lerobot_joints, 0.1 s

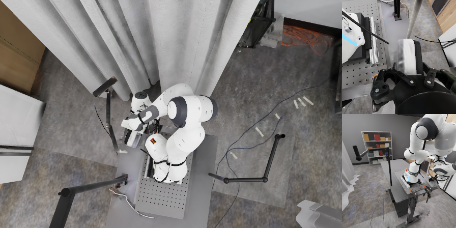R joints 139 -35 -115 -165 -24 152 62, 119 230 59, -53 11 -84, 20 98 1, 88. Camera -9 -26 1604, 18 3 -98, 17 -98 0
{"j1.pos": 138.9, "j2.pos": -35.0, "j3.pos": -115.2, "j4.pos": -165.4, "j5.pos": -24.3, "j6.pos": 152.1, "j7.pos": 62.2, "grip.pos": 100}

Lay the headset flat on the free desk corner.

{"j1.pos": 138.5, "j2.pos": -34.7, "j3.pos": -115.0, "j4.pos": -165.6, "j5.pos": -24.7, "j6.pos": 151.7, "j7.pos": 61.8, "grip.pos": 100}
